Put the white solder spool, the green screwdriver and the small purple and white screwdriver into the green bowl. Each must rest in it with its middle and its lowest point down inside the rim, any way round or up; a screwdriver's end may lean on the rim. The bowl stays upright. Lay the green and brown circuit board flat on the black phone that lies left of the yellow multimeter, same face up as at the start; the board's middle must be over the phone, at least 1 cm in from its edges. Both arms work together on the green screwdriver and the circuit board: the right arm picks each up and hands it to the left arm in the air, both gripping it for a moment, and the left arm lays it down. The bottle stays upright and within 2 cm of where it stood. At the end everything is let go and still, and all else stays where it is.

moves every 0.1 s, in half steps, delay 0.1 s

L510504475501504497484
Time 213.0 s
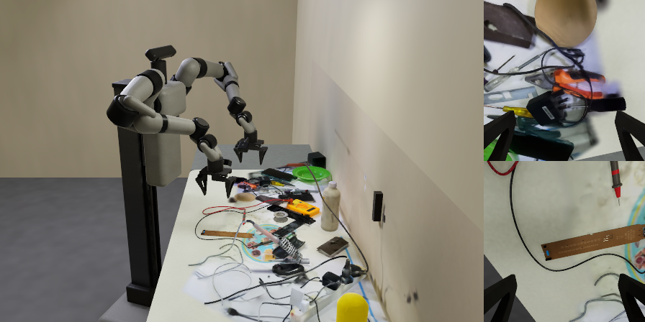C519 R475667634502600498594498465089e406579603 L508667720501600499406502535089e477581789

R500496496 L519506448502508495483
R500496496 L528508415504516492491
R499498496 L534506398505518490500
R499498496 L538506385505520490500e563526400
R500498496 L536506380505522490500e556520392
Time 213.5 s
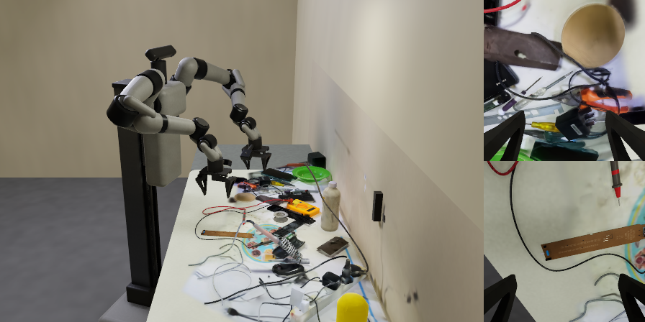C519 R475667634502600498594498465089e406579603 L515671705507600503410505544072e487588777

L540504378505522490500
L537506375504522488500
L534510379505522490500
L532512379505524490500
L533520383505522490500
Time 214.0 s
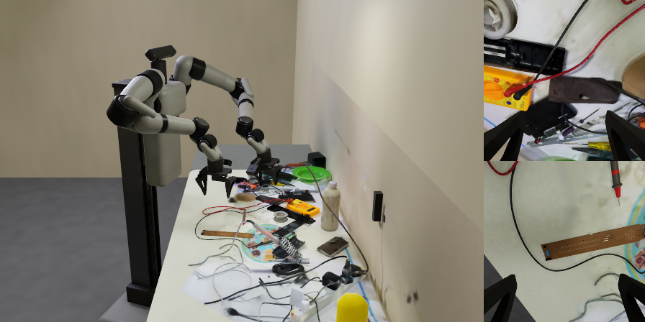C519 R475667634502600498594498465089e406579603 L527675675518598507421510560072e496594749

L530530386505522490500
L521536401504520492500
L513540414502518495500
L510530441503512497500
L506518457501508497500
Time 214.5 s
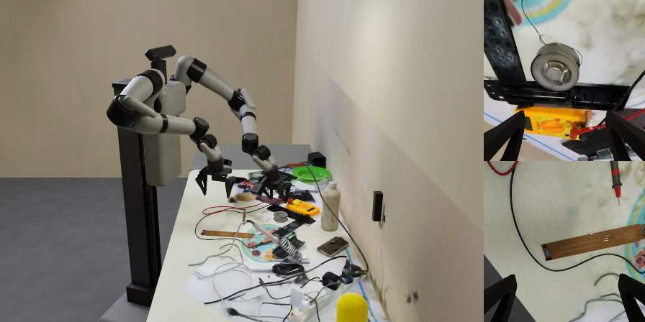C519 R475667634502600498594498465089e406579603 L534684654526596509431512572072e496600729

L501504474
L500498487
L500498494
L500498496
L500496496
L500496496
L500496496
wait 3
L504522500
L510546503
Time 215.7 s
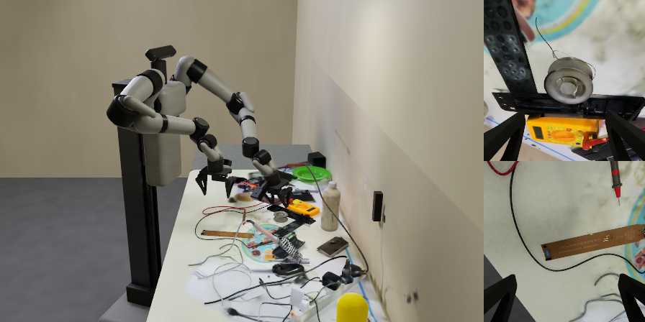C519 R475667634502600498594498465089e406579603 L535685651527596508433513573072e494603724

L505556507
L498550505
L496536500
L497528497
L498522501
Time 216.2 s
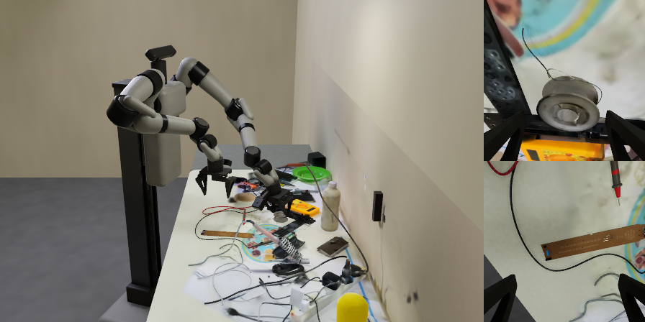C519 R475667634502600498594498465089e406579603 L536695651527596507433513573072e493608722

L498516501
L498508501
hold
hold
hold
L501502502500500500460
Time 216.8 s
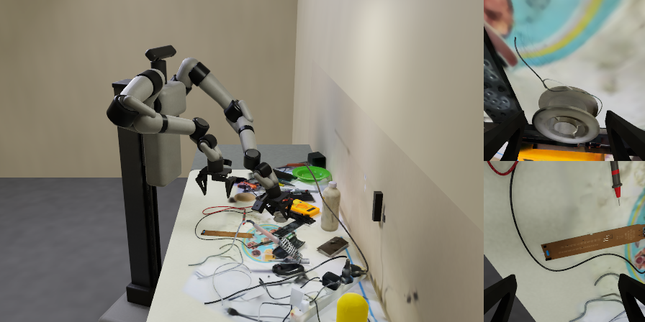C519 R475667634502600498594498465089e406579603 L535697651527596507433513573072e492610721

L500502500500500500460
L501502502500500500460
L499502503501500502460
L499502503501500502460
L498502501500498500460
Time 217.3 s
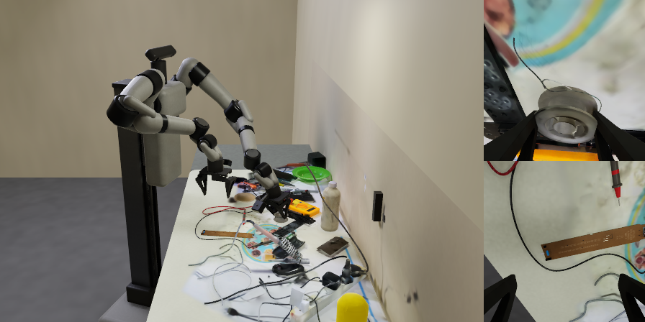C519 R475667634502600498594498465089e406579603 L535697651527596507433513573048e492609722

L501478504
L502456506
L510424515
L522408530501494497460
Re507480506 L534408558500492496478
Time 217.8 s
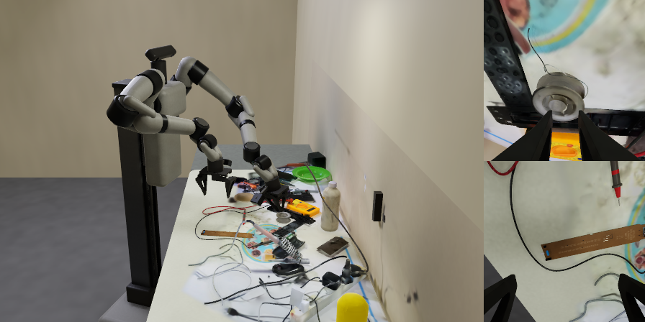C519 R475667634502600498594498465089e406579603 L535685652526596506433514573002e494604726

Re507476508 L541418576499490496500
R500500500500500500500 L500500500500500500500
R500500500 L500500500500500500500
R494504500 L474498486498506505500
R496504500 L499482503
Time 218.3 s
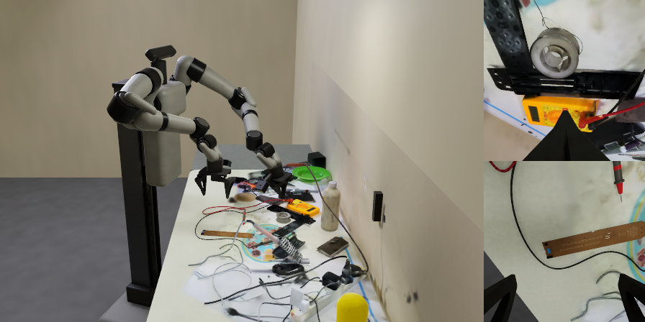C519 R474667634501600498593498464089e406577603 L537679657526596506433514573000e496598732

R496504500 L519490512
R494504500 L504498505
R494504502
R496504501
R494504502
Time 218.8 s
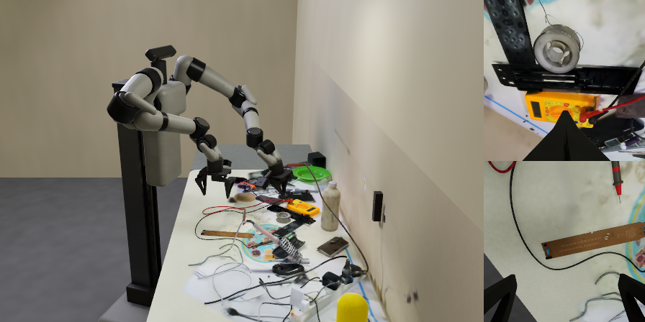C519 R474668634501600498594498465089e406577603 L538677658527596505432515572000e497597733

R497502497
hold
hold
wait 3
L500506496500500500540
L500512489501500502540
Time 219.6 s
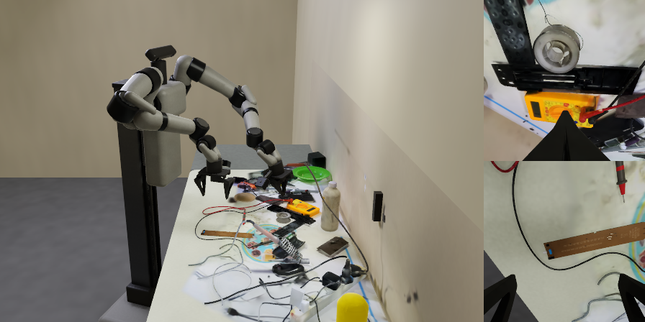C519 R474668634501600498593499464089e406576604 L538677658527596506432515572009e497598732

L501520485503500503540
L496528478505500507540
L497528474503500507528
L496528472502500506514
L495528476502502506500
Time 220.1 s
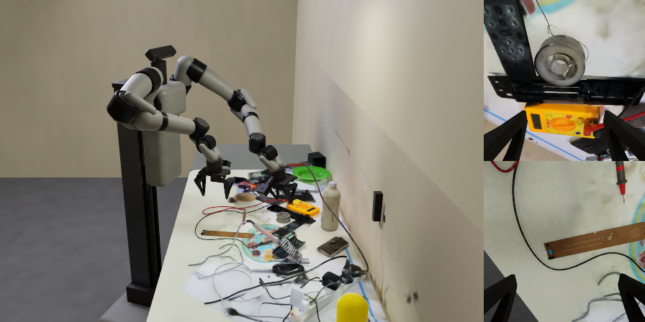C519 R474668634501600498593499464089e406576604 L539683655523597509431510572069e495600727

L496526478502502506500
L498516484
L496510489
L497506493
L500504496
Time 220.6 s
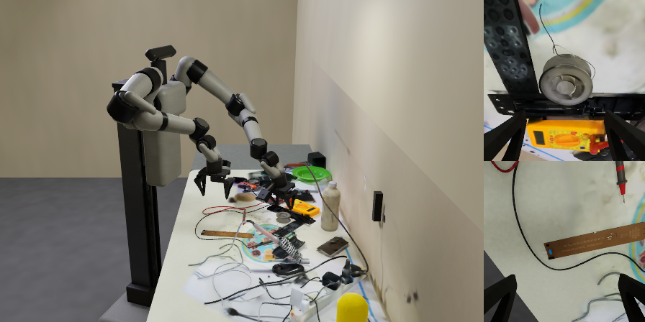C519 R474668634501600498593499464089e406576604 L539687651521597510431507572070e494603722

hold
hold
hold
hold
hold
hold
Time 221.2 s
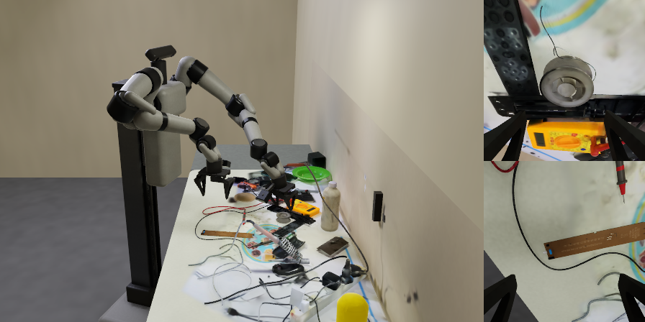C519 R474668634501600498593499464089e406576604 L539687651521597510431507572070e493604721

hold
L499514496501500502500
L498528494
L493538494
L493540494499500503500
L496534495
L499528498
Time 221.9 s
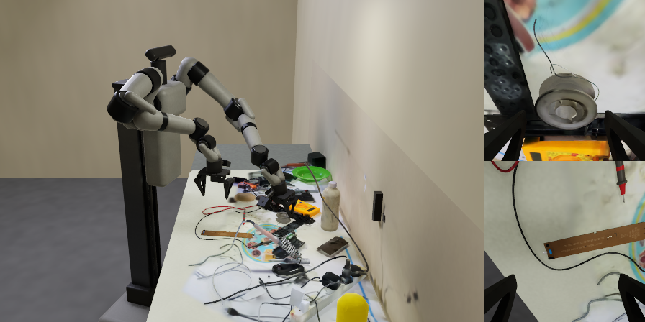C519 R474668634501600498593499464089e406576604 L538694651519598511431506572070e492607718

L499518498
L499512496
L501504497
L499502498
hold
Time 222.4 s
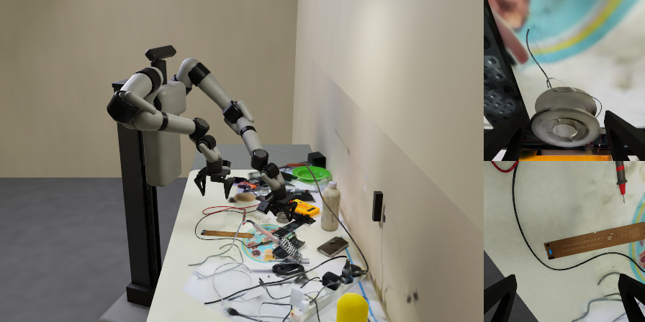C519 R474668634501600498593499464089e406576604 L538698650519598511431505572070e491609716

hold
L501500497500500500460
L501500497500500500460
L500500500498500501460
L500500500500500500460
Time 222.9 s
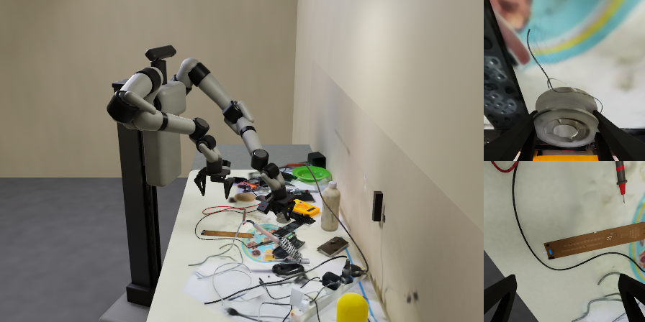C519 R474668634501600498593499464089e406576604 L538698650519598510431506572048e491609716

L500500500500500500460
L501500502500500500460
hold
hold
hold
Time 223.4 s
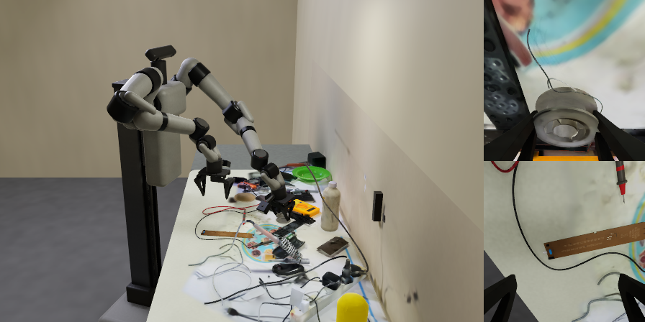C519 R474668634501600498593499464089e406576604 L538698650519598510431506572048e491609717

hold
L501476504
L502454506
L513422519501496497490
L521406533500494496490
Re509486507 L533408560500492494490
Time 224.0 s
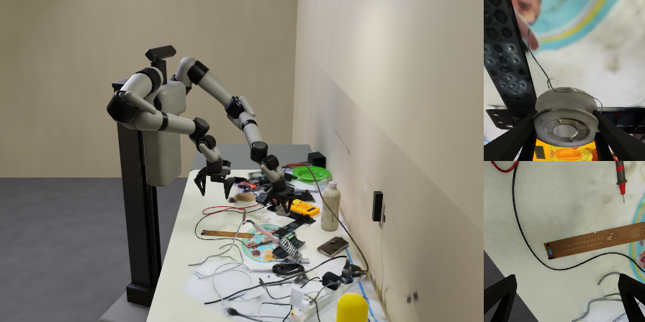C519 R474668634501600498593499464089e406576604 L538688650518598509432507573048e493604722

Re511482507 L543418580499490492490
R507494502 L552446606500488494490
R508494504 L557466618500488494490
R506502500500502500500 L560488627500488494490
R513504495 L560500627500490494490
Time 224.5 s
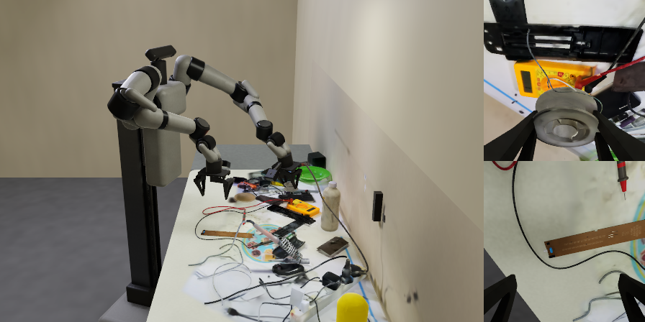C519 R474668634500600498593499464089e408575604 L549673674523597508427512567048e497592743

R534506489502506499460 L558504628498492494490
R549510482502512499460e539508502 L556504628498492494490
R568518477504516499464e555520503 L557504630498490494490
R585520475503516497485 L556504627498490494490
R600516471502516495500 L553504625496490495490
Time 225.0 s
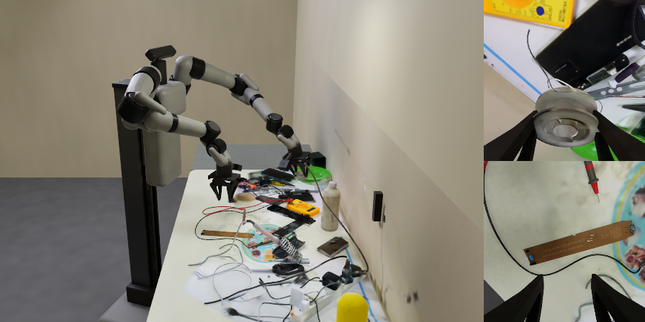C519 R486670629502600499590498456040e415578604 L562673702528596508424517563048e495589760

R590524477506516498500 L554506627497490497490
R582528480507518502500 L555512631499490496490
R588524478506518500500 L554516629498490494490
R591524481506516498500 L550526622498492494490
R591528481504516499500 L549536620499492496490
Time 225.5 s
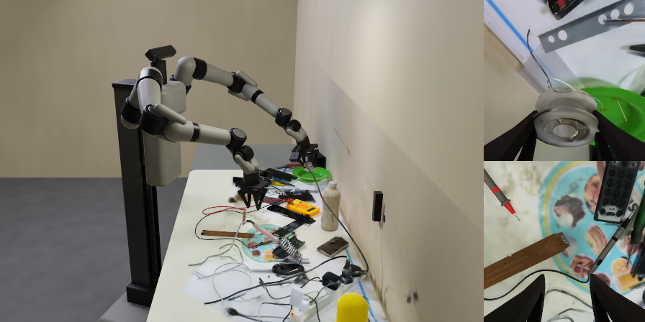C519 R511674620507600501581495442039e431589607 L576675732531595507421522557048e491589771

R589536482504514499500 L542542606499492496490
R590540484505514496500 L534544592499492496490
R577542489506512498500 L520536561
R564542493504512499500 L513524536
R546532502504506499500 L506512504
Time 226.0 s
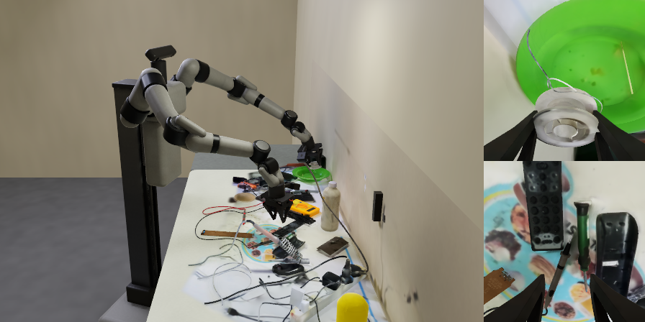C519 R533684611510599503570494429039e447600617 L585684757533594508418524551048e491594773

R533520507502502499500 L504504494
R515508507 L502500495
R506500504 L503498497
R503496503 L503498497
R503496503
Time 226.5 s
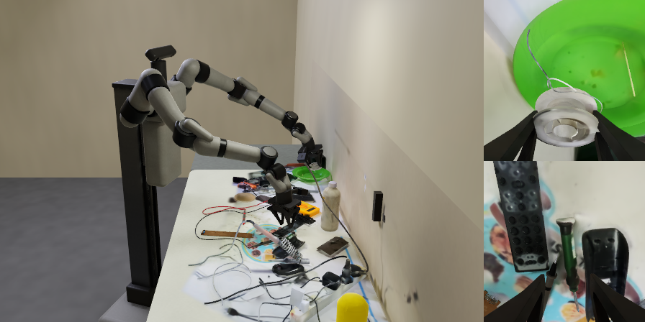C519 R537686612511599503569495428039e452603622 L585685756533594507418525552048e492595772

R503496503
R503496501
hold
hold
hold
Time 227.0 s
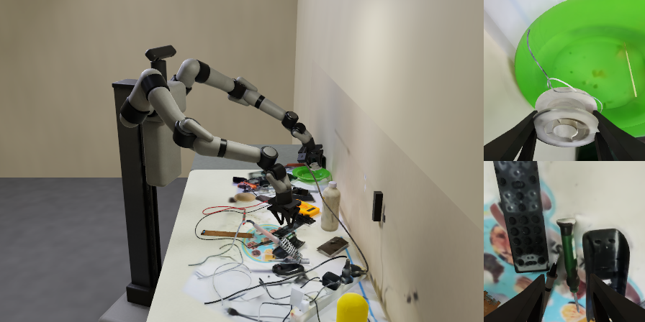C519 R537687612511599503569495428039e452603622 L585685755534594508418525552048e492596772

hold
hold
hold
hold
R515520512502488499482 L505514509
R531538520502478499482 L510526515
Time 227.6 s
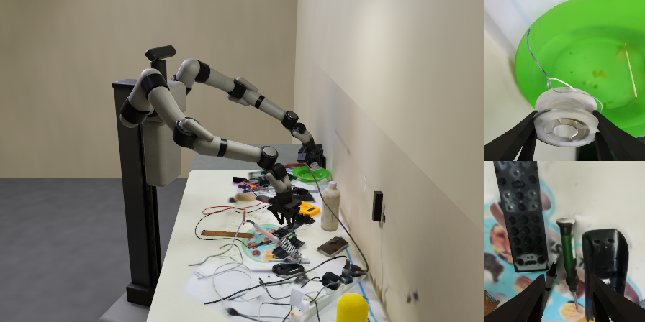C519 R537687612511599504571495430035e453603623 L586685756534594507418525552048e492596772

R527542520502484499490 L506540515
R511542517502494499500 L498548505
R500538506 L496540495
R497532497 L496532495
R500522496 L499522498
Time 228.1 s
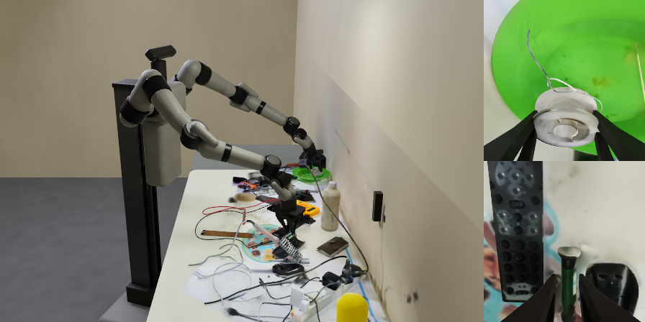C519 R541696616510599506577496436020e457607629 L587693758534594508418525552048e493602768

R504516499 L500514500
R504514499 L497508497
R503512497 L497504497
R502508495
R500506496
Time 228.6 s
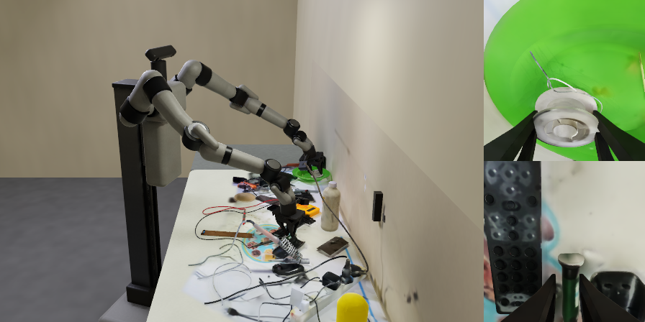C519 R541699616510599506577496436020e458609631 L587695758534594507418525552048e494603766

R503504497
R503504497
R501504497
R500504496
R500502496
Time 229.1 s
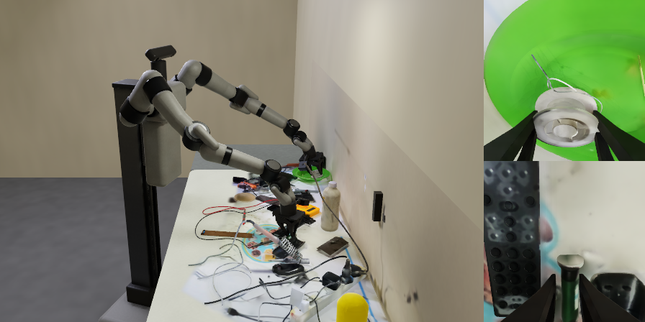C519 R541700616510599506577496436020e458609631 L587695757534594507419525552048e494603766

hold
hold
hold
hold
R500502500 L501500502500498500517
R500504500 L501500502499498498517
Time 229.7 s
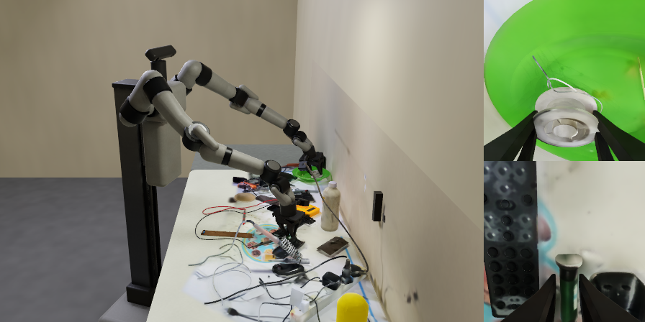C519 R541700615511599505577495436020e458609631 L587695757534594507419525552048e494603766

L501500502500500500516
hold
R499502503501500502480
R499502503501498502480
R499502503501498502490
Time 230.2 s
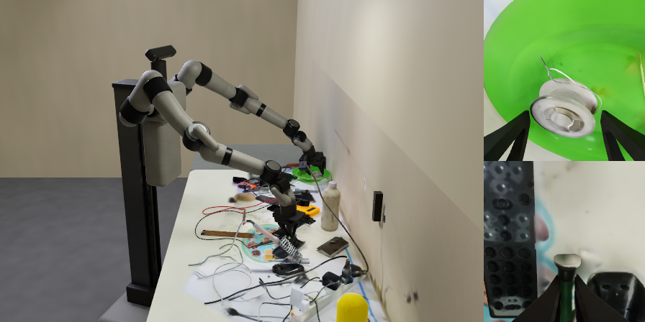C519 R542700615511599505577495436011e459609631 L587695758534594507418526551063e494603767

R498502501500500500490
R498500501500500500490
R498482501 L492484496
R500464504 L486468492
R498446511503502503490 L479442489497500493500
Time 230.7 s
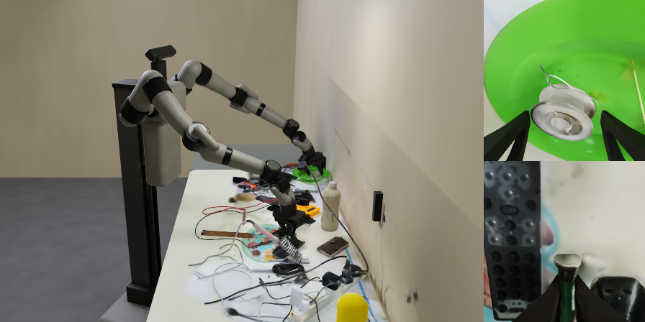C519 R541699617511599506578496437011e458609631 L585695756533594506419525553063e493602769

R496428512506504504490 L475422490496500489500
R493430543511506507490 L460420472492502484473
R486440567515508512490 L450426457489504481473
R481448592521508516490 L436446436486508480485
R481452603523508517490 L433458429485508478500
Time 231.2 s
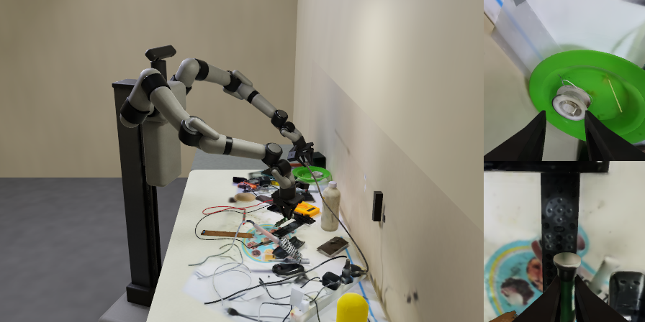C519 R539686628504599516574508433011e456603627 L574679745543590498425537555034e486588781

R480454612526508518490 L428470420485508478500
R478456613526510518490 L425476419486508480500
R480454623526508518490 L426478415486510480500
R481452622526508518490 L427478412485510478500
R484456606523508517490 L426478415485510478500
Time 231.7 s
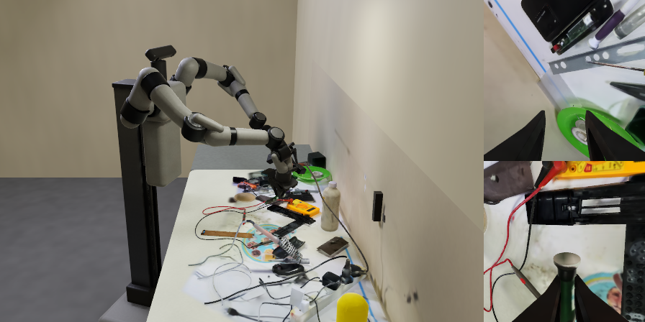C519 R533676654490593537563534431011e459600630 L554673722557580481439557555035e481584785

R488460594522506513490 L424480411483510478500
R493468567516504509490 L421484408484510480500
R494476547511504507490 L419486402484512480500
R496486525506502504490 L419484402484512480500
R499492513 L417484403484512480500
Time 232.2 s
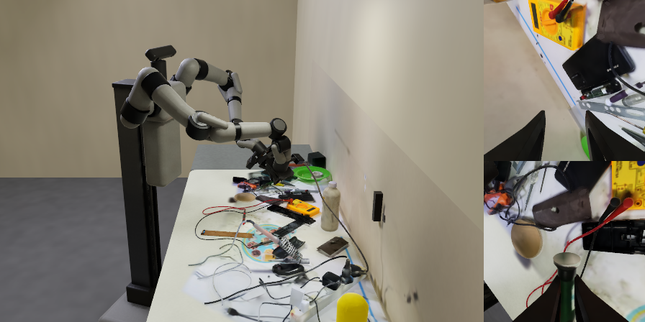C519 R530669671484586549556549433011e462600634 L535668700568565466456574551035e483591782

R500494506 L417482403484512480500
R499496503 L416482401484512480500
R500496504 L426482410485510482500
R499496503 L433484418486510484500
R499496503 L456490446491506488500
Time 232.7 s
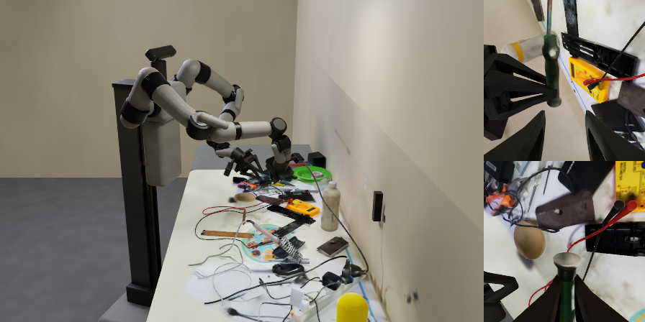C519 R530669672484585550556549433011e462600634 L516664677573547451474586545035e488604770

R501496502 L470494466495504493500
L488494485
Re500488500
Re500488500 L501500504
R502502493 L502500506
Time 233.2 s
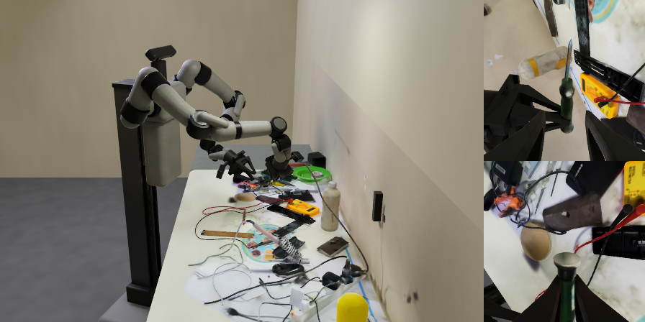C519 R530667673483584552556552435011e462600634 L510663670573543447479588542035e490608764

R500508494 L502500506
R498506494
R499504496
hold
hold
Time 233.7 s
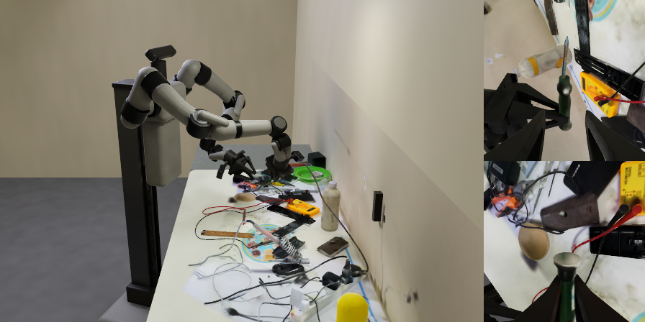C519 R530668673484585550556550434011e462599634 L510663670574543448479588542035e490609764

hold
hold
hold
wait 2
L519510489498502501500
L541520478495502504500
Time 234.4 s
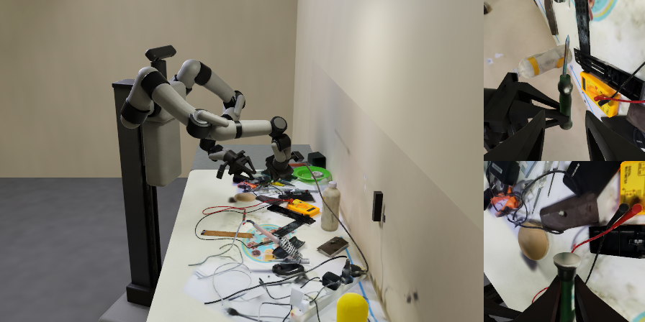C519 R530668673483585550556550434011e462599634 L511664670574542448479588542035e490609764

L544522475496502506500
L531522480
L517520483
L514516480
L508510482
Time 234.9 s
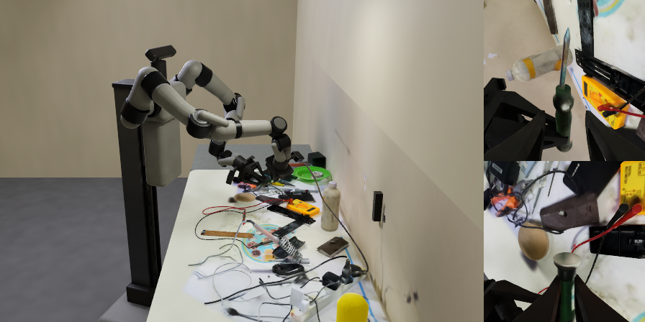C519 R530668673483585551556550434011e462599634 L520667666574542447479589541035e490612763

L506510487
L499506492
L498502494
L496502495
L498502494
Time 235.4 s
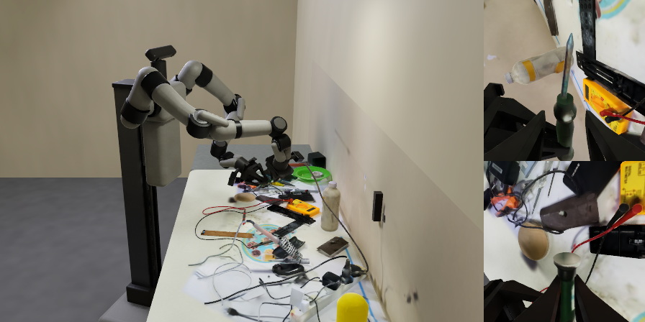C519 R530668673483585551556550434011e462599634 L522668665574542447479589541035e490612762

L498502494
L496502495
L499500496
hold
hold
hold
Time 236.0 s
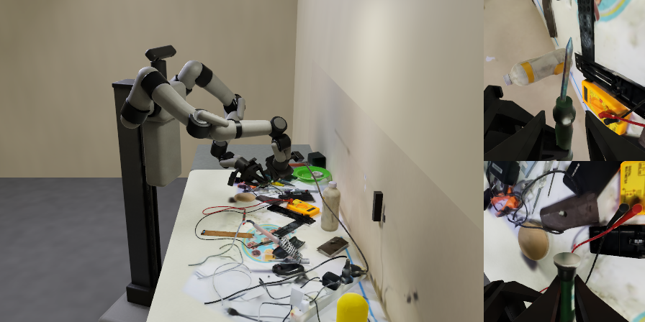C519 R530668673483585551556550434011e462599634 L521669664573543446478589541035e490612762

hold
L498502501500500500465
L500500500500500500465
L500500500500500500479
L498502501500500500489
L500502500500500500489
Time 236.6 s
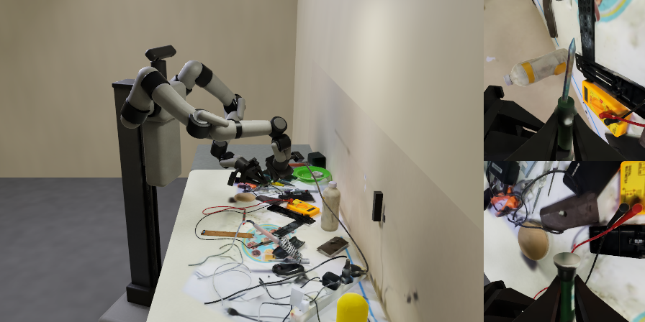C519 R530668673483585550556550434011e462599634 L521668664573543446478589541012e490612762

L500500500500500500489
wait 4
R500500500500500500520
R500500500500500500520
R500500500499500498517
hold
hold
hold
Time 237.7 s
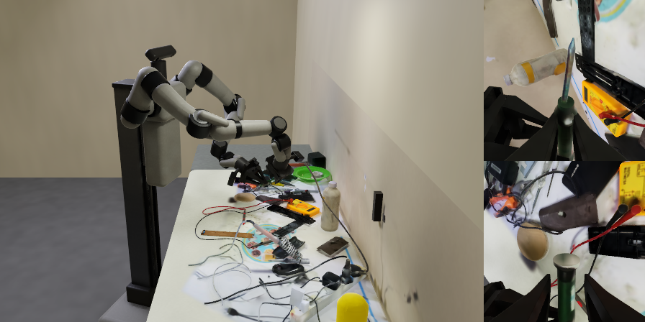C519 R530668673484585550556549434029e462598634 L521669664573543446478589541012e490612762

hold
R506484487
R510472471498502501500
R517468442494508500500 L505502507501500502490
R517474419487514500500 L510502515501498504490
